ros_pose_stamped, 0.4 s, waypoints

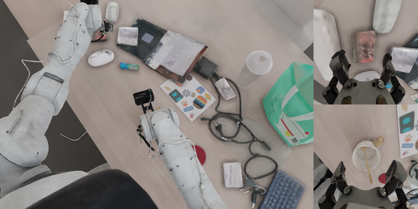R 331 193 79, 9 24 -97, 94 -34 1, 120. L 403 687 41, 23 34 -91, 83 -56 0, 101. Camera 200 10 1035, 18 24 -95, 79 -61 0
right_pose: {position: {x: 0.3309, y: 0.1928, z: 0.0790}, orientation: {x: -0.811, y: -0.571, z: -0.108, w: 0.072}}
right_gripper: {position: 0.1202}
left_pose: {position: {x: 0.4026, y: 0.6871, z: 0.0412}, orientation: {x: -0.864, y: -0.459, z: -0.184, w: 0.097}}
left_gripper: {position: 0.1012}

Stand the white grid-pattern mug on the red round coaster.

right_pose: {position: {x: 0.3316, y: 0.2007, z: 0.0510}, orientation: {x: -0.810, y: -0.572, z: -0.108, w: 0.072}}
left_gripper: {position: 0.1007}
